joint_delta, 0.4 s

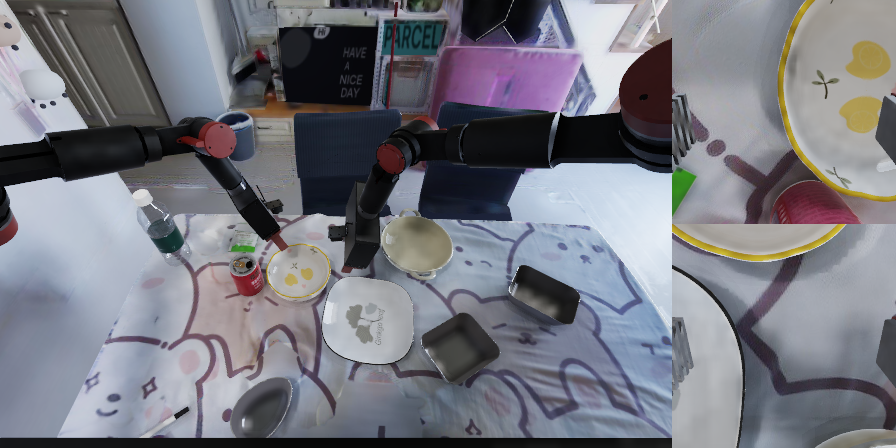R joints 7 110 -47 -44 136 50 -39, 522 -26 104, 13 19 -97, 99 -4 12, 70. L joints -5 82 24 -56 -123 60 20, 579 139 93, 1 -34 -94, -85 -50 17, 70. Torso joints 522. Base. Head 0 49. Camera 108 0 670, 66 0 -75, 0 -100 0

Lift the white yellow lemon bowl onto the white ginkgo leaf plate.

R492529544405457403429500 B500500500
